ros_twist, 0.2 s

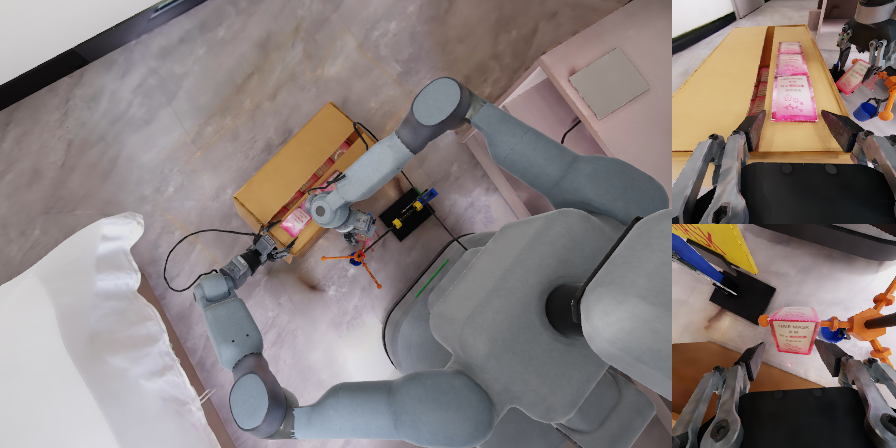R 306 30 175, -31 -15 -94, -38 92 -2, 71. L 482 187 232, -2 -85 -53, -100 4 -3, 75. Camera 289 177 1285, 9 -10 -99, -75 -66 0

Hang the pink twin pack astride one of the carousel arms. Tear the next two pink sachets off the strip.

right_twist: {linear: {x: 0.031, y: -0.002, z: 0.051}, angular: {x: 0.20, y: -0.23, z: 0.05}}
right_gripper: {position: 0.072}
left_twist: {linear: {x: 0.000, y: 0.000, z: 0.000}, angular: {x: 0.00, y: 0.00, z: 0.00}}
left_gripper: {position: 0.076}
